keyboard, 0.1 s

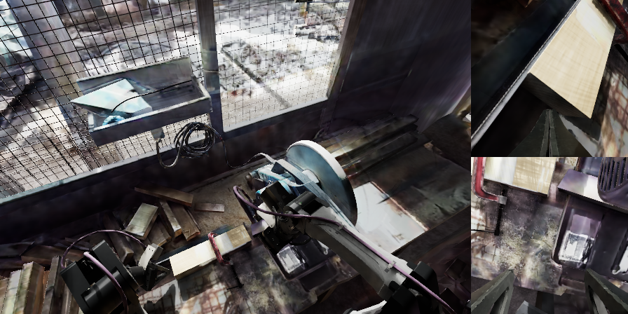R 101 717 354, -16 97 19, 77 0 64, 64. L -262 876 318, 67 66 34, 72 -49 -49, 0. Camera 908, -2 71 70, 100 3 0

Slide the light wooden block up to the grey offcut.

R> x1 L> d5 f1 w2
